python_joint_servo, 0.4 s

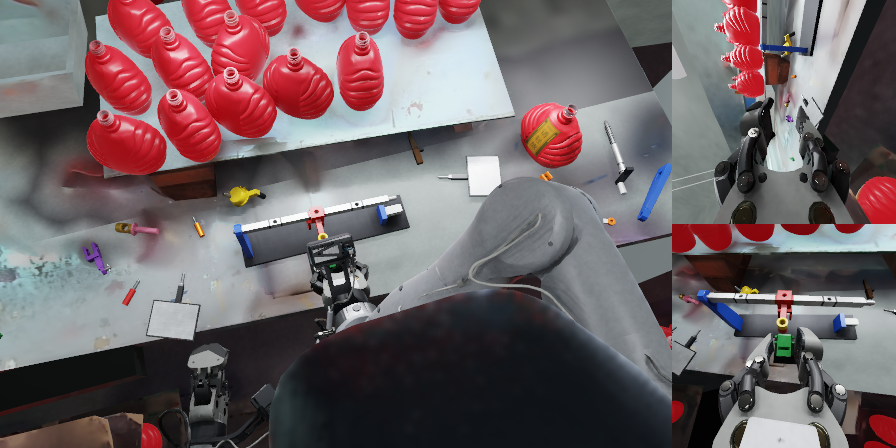R joints 6 -89 -51 -107 101 35 -85, 409 -20 136, 88 5 -47, 3 -100 -5, 30. L joints 62 -25 9 -123 144 35 -62, 288 207 135, 93 -20 -30, -32 -7 -95, 28. Camera 163 35 1042, 31 -8 -95, -26 -97 0
right.servo_j([0.104, -1.561, -0.890, -1.875, 1.755, 0.614, -1.491])
right.gripper.move(0.030)
left.servo_j([1.074, -0.430, 0.159, -2.138, 2.510, 0.610, -1.083])
left.gripper.move(0.028)

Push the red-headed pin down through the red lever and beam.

right.servo_j([0.210, -1.490, -0.991, -2.078, 1.722, 0.536, -1.507])
right.gripper.move(0.031)
left.servo_j([0.996, -0.367, 0.118, -2.184, 2.182, 0.613, -0.954])
left.gripper.move(0.029)
